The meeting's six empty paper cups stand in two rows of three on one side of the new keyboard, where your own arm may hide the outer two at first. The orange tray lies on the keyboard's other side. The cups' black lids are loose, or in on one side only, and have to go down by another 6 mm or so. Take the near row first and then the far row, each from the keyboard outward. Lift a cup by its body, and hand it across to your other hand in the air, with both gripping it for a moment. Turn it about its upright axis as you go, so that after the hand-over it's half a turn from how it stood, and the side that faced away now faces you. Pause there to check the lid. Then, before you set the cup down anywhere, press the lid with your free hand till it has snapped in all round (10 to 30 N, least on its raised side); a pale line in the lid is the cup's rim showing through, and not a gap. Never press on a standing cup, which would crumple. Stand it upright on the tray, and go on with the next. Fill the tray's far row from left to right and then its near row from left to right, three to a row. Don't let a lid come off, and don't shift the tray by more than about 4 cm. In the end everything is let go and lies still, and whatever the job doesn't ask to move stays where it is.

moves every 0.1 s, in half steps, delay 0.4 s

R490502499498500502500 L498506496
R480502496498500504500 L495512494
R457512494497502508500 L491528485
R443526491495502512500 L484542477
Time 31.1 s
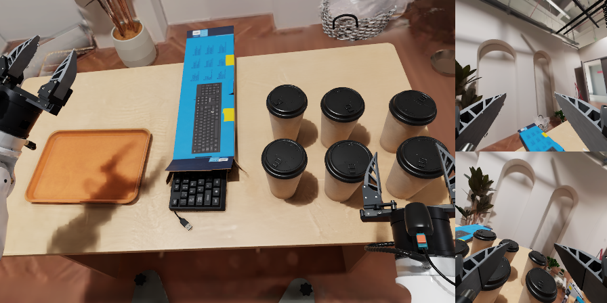C558 R556615316508492599591461489083e516621179 L416583362550469581586507449084e376630235

R437534490495500512500 L479552470
R441538491495502512500 L477552468
R443540491495502514500 L477552466494502503500
R443544491495502514500 L477550464492506503500
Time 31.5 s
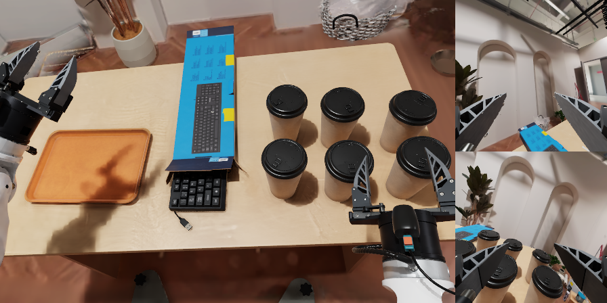C558 R550617315510494599593465489083e513621177 L415586360550468580586507449084e375630232

R447546491493504515500 L472546460489510507500
R447546493493504515500 L470548460483514510500
R447544493495502514500 L470544460481516512500
R447546493495502516500 L472544460481516512500
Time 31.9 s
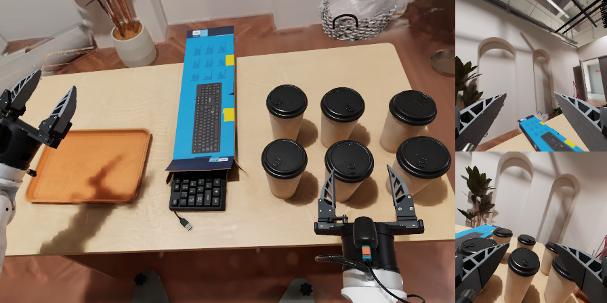C558 R539625313512499599596473488083e504620174 L411596353552470580585506448084e373630223

R449550492493504515500 L472542458483514514500
R449550492495504514500 L472544458483516514500
R449550494495504514500 L470544458481516514500
R449552494495504512500 L468548461481516516500
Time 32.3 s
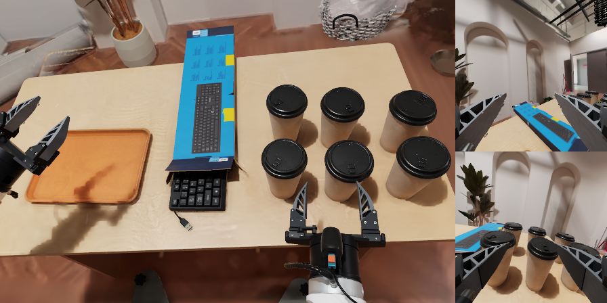C558 R528634311514504599598483487083e496620172 L406605345562483577578505438084e365626216

R449552496495502510500 L473544462479518518500
R456554498495502510500 L475538468479516516500
R472534500499502506500 L484520481489510511500
R480528502498502504500 L489514489493508509500
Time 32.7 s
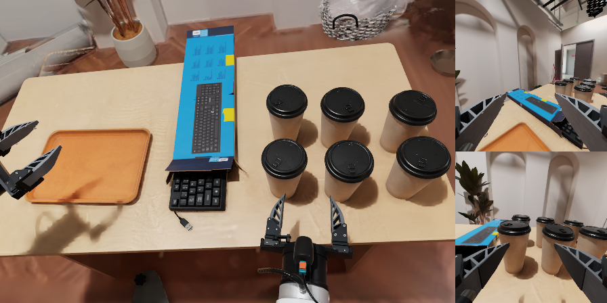C558 R518644310517509598598491484083e489619171 L401614336572499570569503428084e356621212

R482528504 L493510489491510509500
R482528504498500504500 L491506491493508509500
R486524503 L493502495495506507500
R490518501500502504500 L494502497496504504500
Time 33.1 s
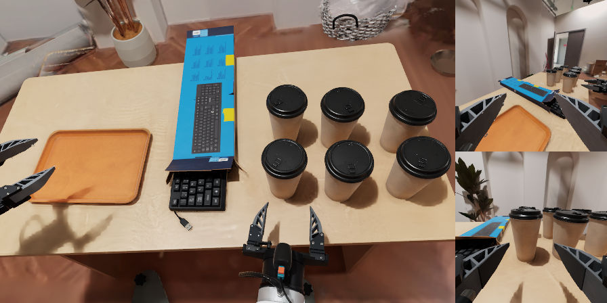C558 R511653310518512598598496483083e485619172 L397620330578514561562501421084e349615212

R492516503 L496500498498504504500
R492514505 L498500498
R494512505 L498498498498502502500
R494514505
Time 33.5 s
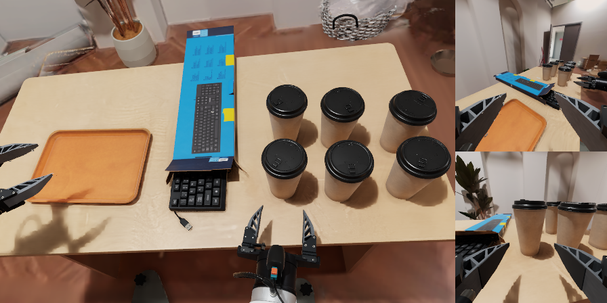C558 R508658310518514597598498482083e484620174 L396622328580521556557500418084e345612213

R494512505 L498498498498502502500
R496506504
hold
hold
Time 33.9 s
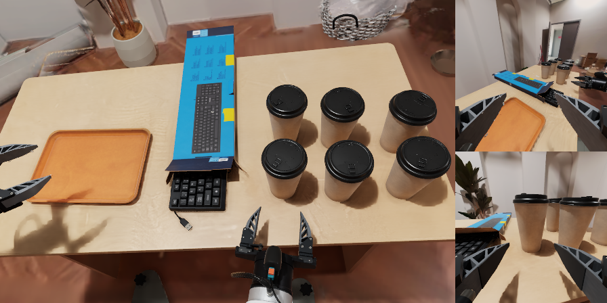C558 R507661310518514597598499482083e483621175 L396622328581523554556500417084e344611214

hold
hold
hold
hold
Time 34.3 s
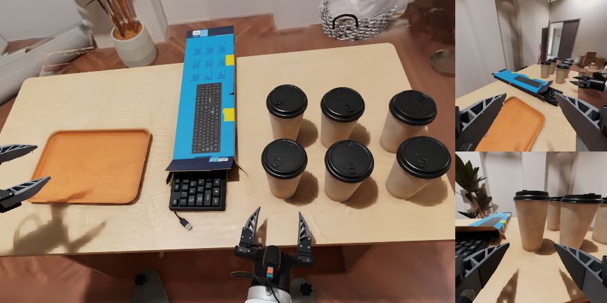C558 R507662311518514597598499482083e483622176 L395622327581524553555500417084e344611214

R501500512 L502498500
R504500524 L506496499500502500500
R510498545 L514490499500508498500
R515500561 L520486498500510498500
R518500567 L522484500502510500500
R518506567 L528484500502514498500
R515508559 L534488499502516498500
R513506553 L536490501502516498500
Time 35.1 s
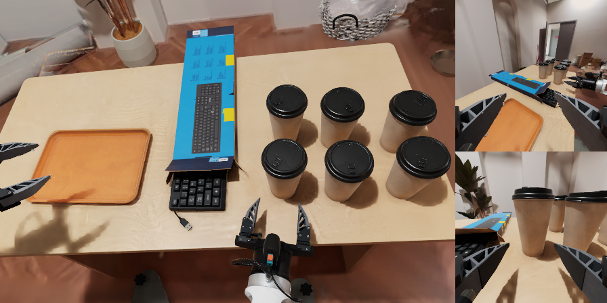C558 R507662318518514597598500482083e483625181 L397620327583524551552500415084e343610216

R509506537 L534492499502514498500
R508504525 L532496499502512498500
R507504511498500500479 L534500499500512498500
R506502503498500500479 L536500499500512500500
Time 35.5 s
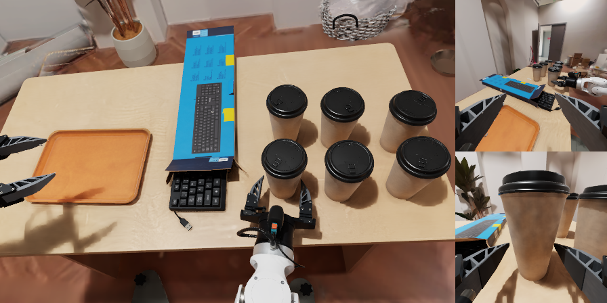C558 R510663331518514597598500482083e486630192 L403617327588522542543500410084e342610221

R504496500500500500489 L536500499500510500500
R504492500500500500494 L536500499500510498500
R500468500500496500494 L538502499502510498500
R496446498502492500494 L536502499502510498500
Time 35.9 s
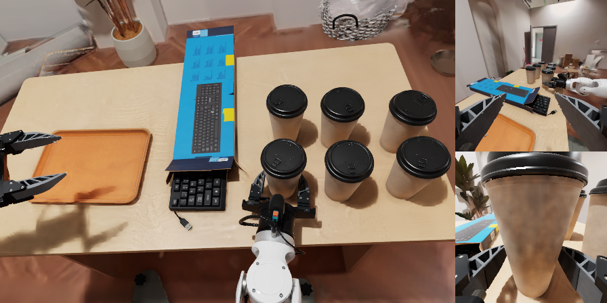C558 R511664336518514597598500482071e487632197 L410617326592521534535500406084e343610226

R490430497502486500504 L532500499500510498500
R484430495500480500500 L526500500500508500500
R484424495502478500500 L524502500500506500500
R492448497502486498500 L518502500
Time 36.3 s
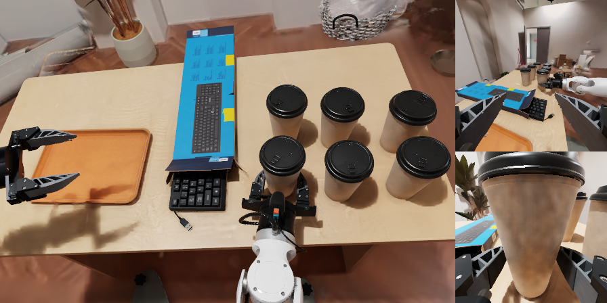C558 R510660336516515598599500484069e487631196 L417616326594519527528500404084e344611231

R488450497502486498500 L516502499500504498500
R473444494500478500500 L520502498500506498500
R473428494502476500500 L522502498500508500500
R484450495502484498500 L516500501
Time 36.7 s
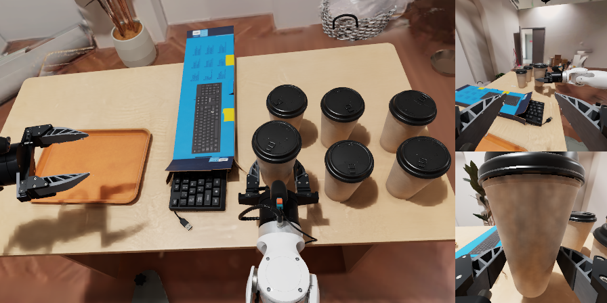C558 R507647335503515599600500497069e492631193 L422616326596519522523500403084e346612235

R476452496502480498500 L522500500502506498500
R459448494500470500500 L530502499500510498500
R476454496504478498500 L524502498500508500500
R473474494504476498500 L524500500502510498500
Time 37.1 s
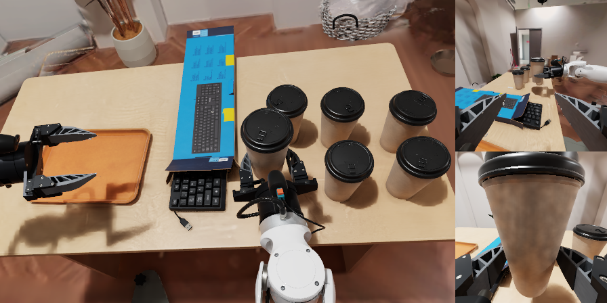C558 R501636334489515598599501511068e498631193 L426616326597518518519500402084e347613237

R455482492500466500500 L530502497500512498500
R453488492500462500500 L536502501500516498500
R455496492502462498500 L538500499500520498500
R455502492500462498500 L536498501500518496500e510488543
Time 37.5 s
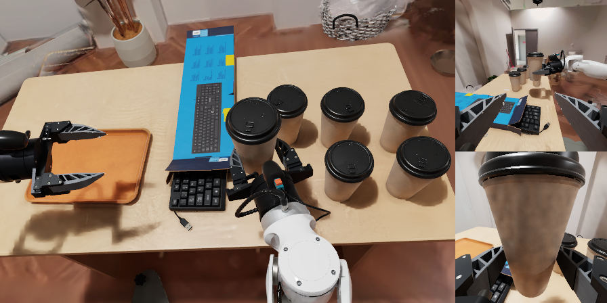C558 R494628333471514595596500529068e505630195 L430616325598517513513500401084e349614241

R449500492500462500500 L530498501502514496500e505484538
R451500492500462500500 L520504500500510500500
R451502492500460498500 L516502499500508500500
R451500492500462498500 L512500499500506500500
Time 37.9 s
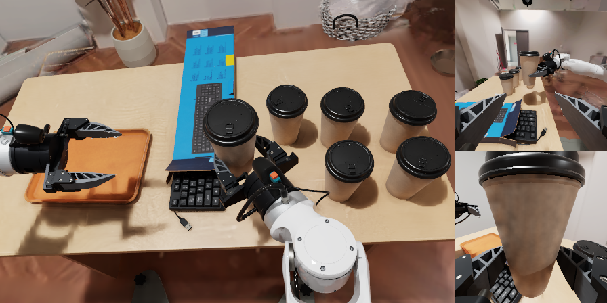C558 R484626331446514583584500554069e514630200 L437616325599515500500499400084e353614248

R451500492500462500500 L508502499e493486513
R449500492500460500500 L504502502e489484509
R451500492500462500500 L500504502
R451498492500462500500
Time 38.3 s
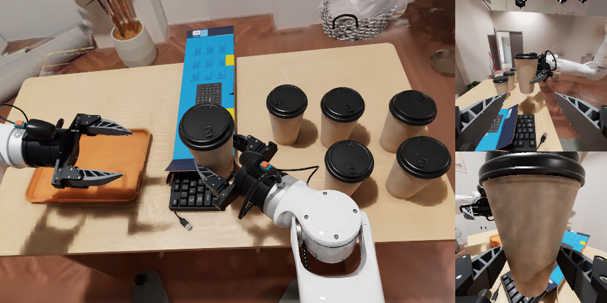C558 R473626329425514564565500576068e522628210 L441616325599514493493500400084e354612254

R453500492500462500500
R474500496500478500500
R478500498500482500500 Le486484505
R471500493500478500500 Le484482505
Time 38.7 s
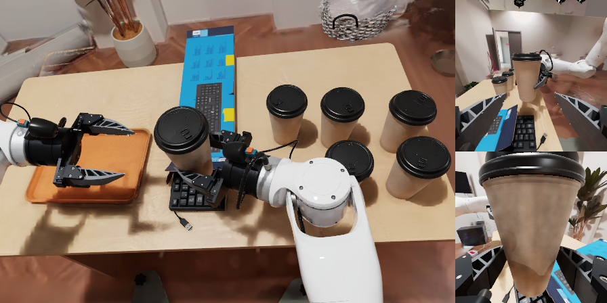C558 R462626327409514540540500591068e526626223 L442616325599514492492500400084e353610255

R472498496500480500500
R480500496500484500500e511484531
R484500497500490500500e516484521
R488502497500494498500
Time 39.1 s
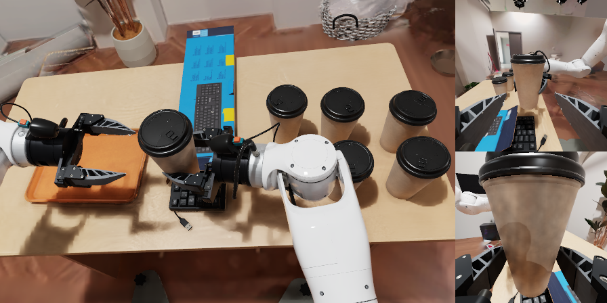C558 R455627326404514522523500597068e526624233 L442616325599514492492499400084e352609255

R488502495500494500500
R488500497500494500500 Le488484505
R486500497500494500500 Le486484505
R490498497e513488511
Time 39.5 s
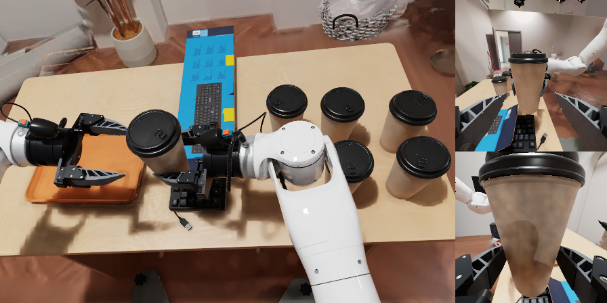C558 R451626325402514513513500599068e527622239 L442617325599514492492500400084e351608256

R496500496e517488507
hold
hold
hold
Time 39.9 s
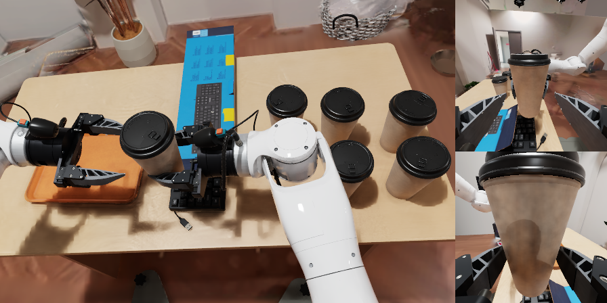C558 R448626325401513509509500600068e526621241 L442616325599514492492500400084e350607256

hold
hold
hold
hold
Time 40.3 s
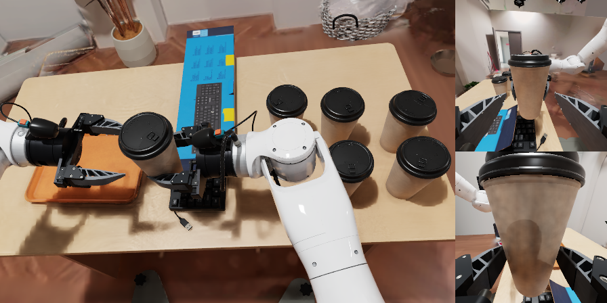C558 R448627324401514509509500600068e528620242 L442616325599514492492500400084e350606256

L514502499
L528504498
L550506494
L562508495
Re515488507 L562508493
Re517488507 L554506493
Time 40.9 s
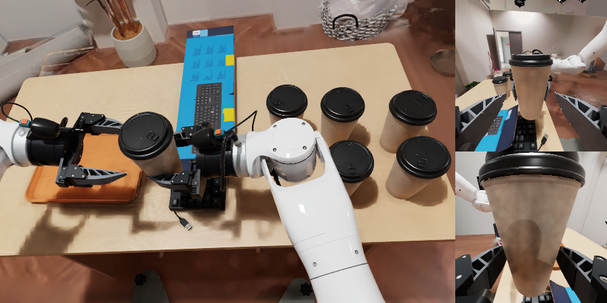C558 R448627324401514509509500600068e528620242 L444617325599514493493500400084e351607257

L538504495
L524502496
L510502497500502500483
L504500498500502500483
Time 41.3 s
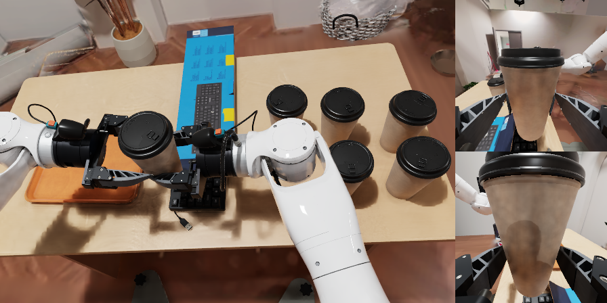C558 R448626324401514509509500600068e529619242 L455618324599514493493500400084e355609258

L502502500500500500491
L502500500500500500493
L502500500500500500493
L500500500500500500493
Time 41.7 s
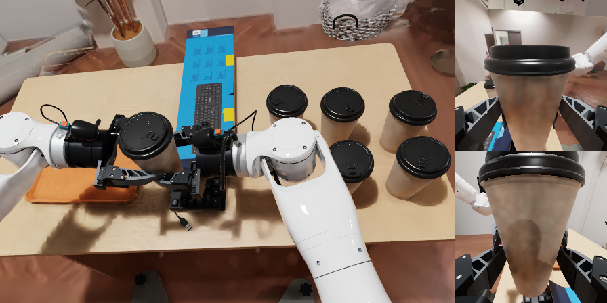C558 R448626324401514509509500600068e530619242 L459619324599514492492500400076e357610259

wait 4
R500500500500498500515
R500500500500498500515
R516500501500500500509
R530500499e524486496
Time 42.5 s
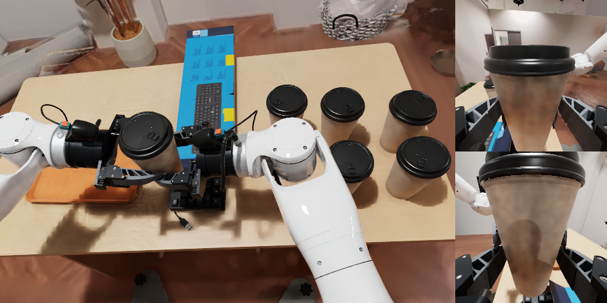C558 R448626324401514509509500600068e530618242 L459619324599514492492500400075e357610259

R554500499e535480491 L500502500500490500490
R568502498 L500502500500480500490
R568488498 L496504498500474500490
R564476500 L494502501500468500490
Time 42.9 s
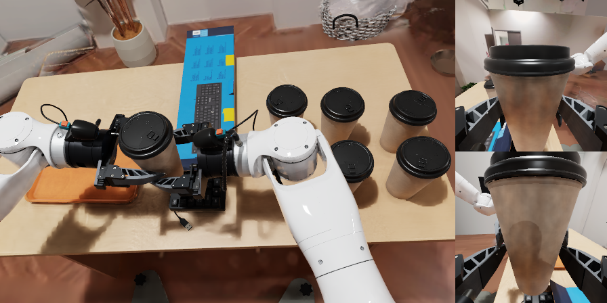C558 R449626324401513508508500600082e531618242 L459618324599514492492500400075e357611259

R540452500 L492504501498468500490
R518434502e532468501 L490504499498472500490
R506444501e528470504 L490504499498480500490
R504450502501504494500 L488504501500480500490
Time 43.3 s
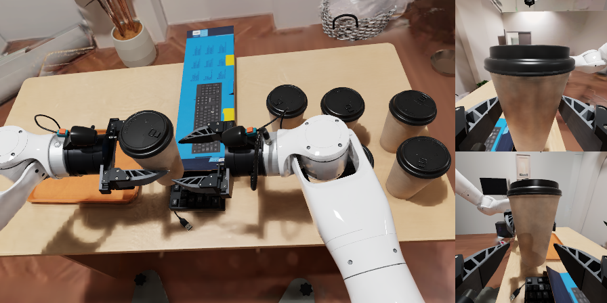C558 R462625323401514507508500600082e538614240 L459618325599514509509501400075e354612253

R500438500499506494500 L485504507500474500490
R502436500504504496500 L488506503498480500490
R504466502 L494504499498492500490
R502488502
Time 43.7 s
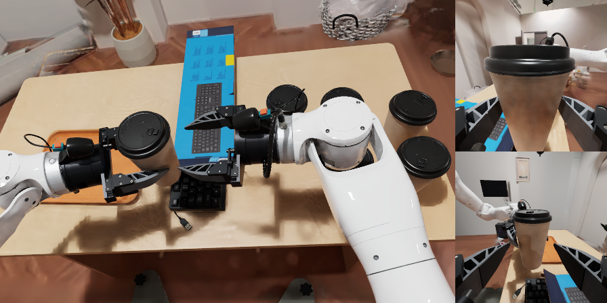C558 R466614323401514509509501600082e543609240 L457619326595514528529500404075e350613244

R502470504499508494460 L489504507500482500490
R500446504499516486460 L481506514500468500490
R494452505501520484460 L482508506500466500490
R486474505498520482460 L483506508500466500490
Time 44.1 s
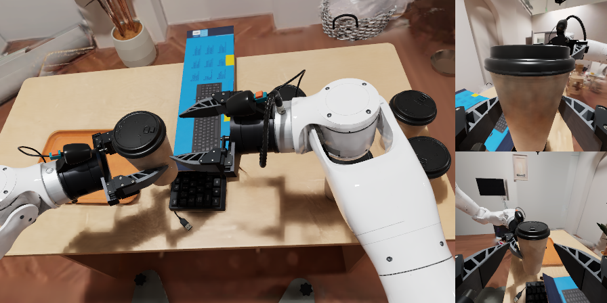C558 R465605323402517511511500599082e546606240 L455619327591514539539500408075e349614238

R474494506497516486470 L483506508498468500490
R467496511501512488487 L483504510498466498490
R459502514499508492500 L483504510500466498490
R457500514 L484506505500468498490
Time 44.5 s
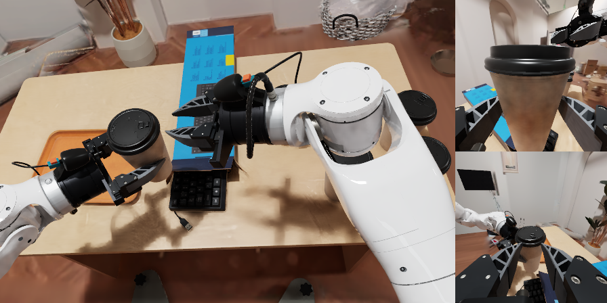C558 R465598324406527522524501597027e548603239 L451620331580514558559501419075e350616232

R457502514 L485506507498466498490
R459504516 L485506507498466498490
R459506518 L487504507500466498490
R461504515 L487506507500468500490
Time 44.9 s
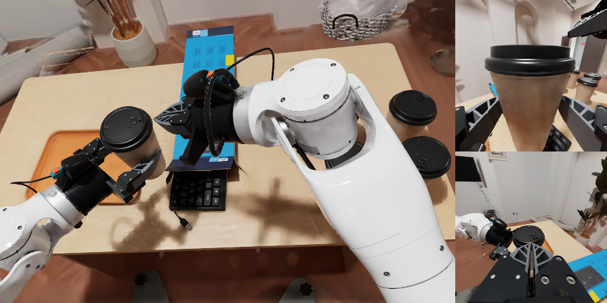C558 R458598327411534530532500595002e546604241 L446621334562514577578501437075e355621225

R475502510 L498504502498482498490
R481502510 L500504502498486498490
R479502514e493496515 L494502505500482500490
R479502510e493494515 L498504502500484500490
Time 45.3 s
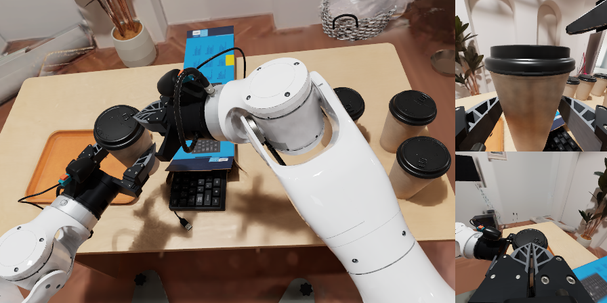C558 R449600329411534530532500595002e542606246 L441622337539513591592501460075e363626220

R485502507 L498504500498488500490
R487502507 L500502500498492500490
R489500509 L500500500500494500490
R489500509 L500500500500494500490
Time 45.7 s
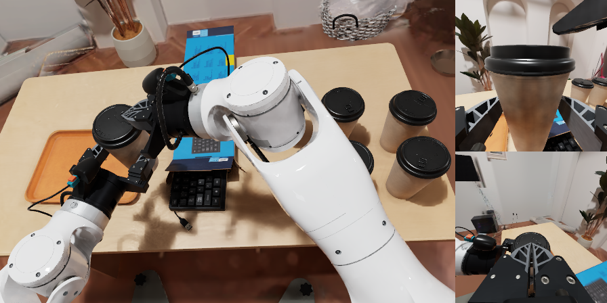C558 R444600331411534530532500595002e539607249 L440622337527513595596500473075e370629219

R487502509 L500500502500494500490
R489502507
R496500504
R500500504
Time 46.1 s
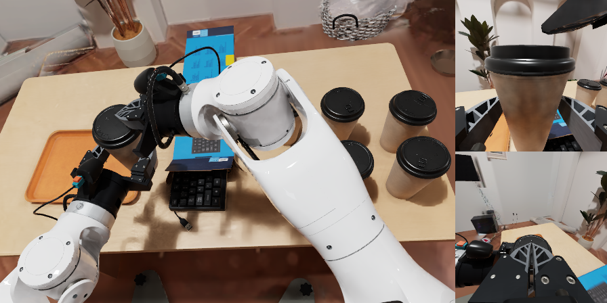C558 R441601332411534530531500595002e537607251 L440622338521514597598500479075e374630218

R502500504
R502500504
R502500504
R502500504
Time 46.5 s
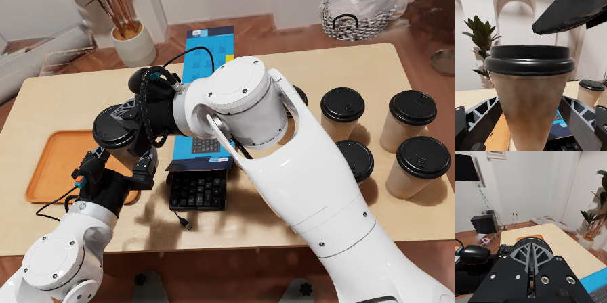C558 R439601333411534529531500595002e536607252 L440622338519514597598500481075e375630218

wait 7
R498504498
R498508498
R498524498
R500536498
R500544500
R502548500
R502546498496502496500 L500494500
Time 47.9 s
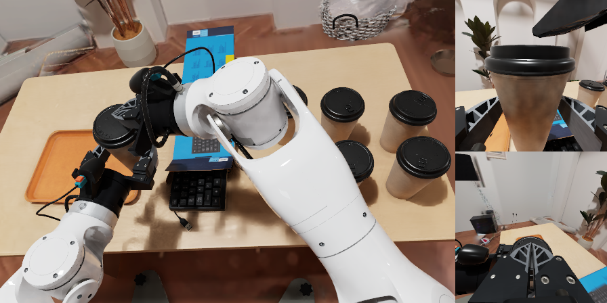C558 R439602333411534530532500595002e536608252 L440622338519514597598500481075e375630218

R502540498496502496500 L502492500
R502536498495502494500 L502488500
R504534498493502495500 L502488500
R504508496493502495500 L502488500
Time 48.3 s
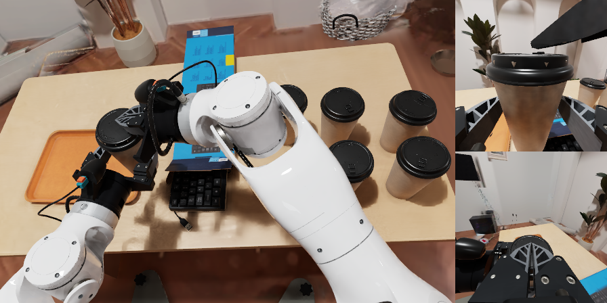C558 R439606333410532530531498595002e536609250 L439624338518516597598501481075e375630218

R504480496493502495500 L502490500
R502460498 L500494500
R502448500 L498506502
R500462500 L496518500
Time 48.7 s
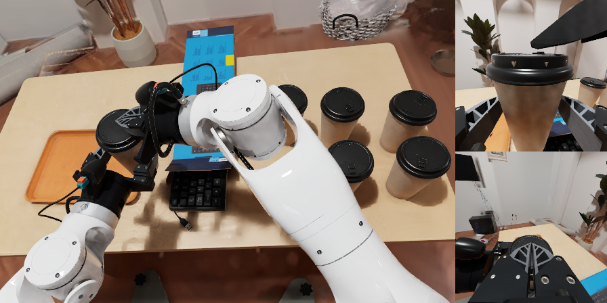C558 R439606333410531531532498595002e536609250 L439624338518516597598501481075e375630218

R498484498 L498520500
L498514498
L498510498
L498506498
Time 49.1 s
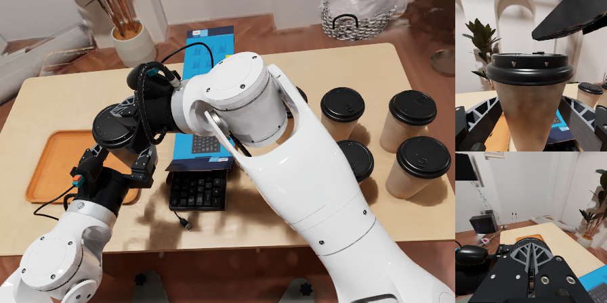C558 R439599333411535531533500595002e536607253 L440620338519512597598500481075e375630218

hold
hold
hold
hold
